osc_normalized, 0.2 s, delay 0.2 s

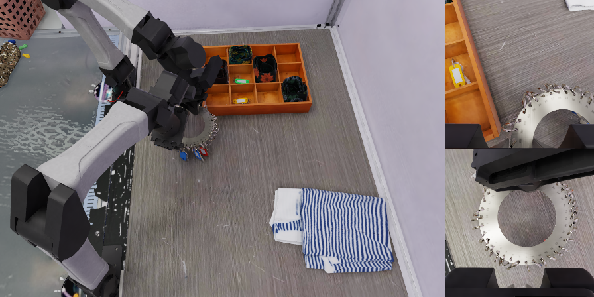R 186 13 111, 12 31 -94, 95 -32 2, 15. L 248 156 85, 48 -27 -83, -39 -92 8, 28. Camera 291 -361 832, 3 45 -89, 100 -7 0

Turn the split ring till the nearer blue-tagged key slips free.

[0.023, 0.001, 0.000, -0.016, 0.009, 0.002, 0.60, 0.001, 0.002, 0.001, -0.003, -0.001, -0.001, 1.00]
